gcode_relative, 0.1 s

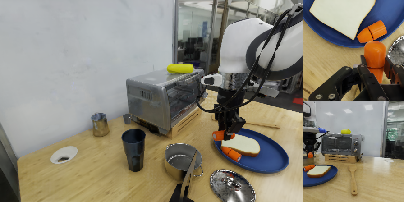R 426 70 101, -6 2 -100, -78 63 6, 32. Camera 299 535 415, 66 -63 -41, -69 -72 -2

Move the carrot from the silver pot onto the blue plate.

G91 G1 X-20.2 Y-20.9 Z-1.9 A-0.2 B-0.5 C8.0 S0.3
